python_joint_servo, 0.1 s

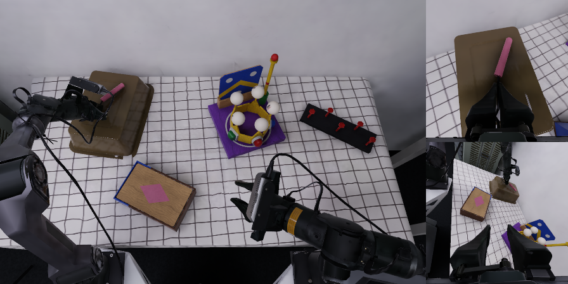R joints 73 47 -37 -35 32 5, 144 -64 265, 51 66 -55, 84 -25 48, 31. L joints 18 109 -70 -48 37 74, 455 345 108, 54 -24 -81, -39 -92 2, 3. Camera 0 3 850, 41 -2 -91, -1 -100 1
right.servo_j([1.270, 0.826, -0.642, -0.605, 0.557, 0.085])
right.gripper.move(0.031)
left.servo_j([0.314, 1.897, -1.223, -0.835, 0.647, 1.293])
left.gripper.move(0.003)

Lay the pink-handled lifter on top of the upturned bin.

right.gripper.move(0.030)
left.servo_j([0.314, 1.897, -1.223, -0.837, 0.646, 1.295])
left.gripper.move(0.000)
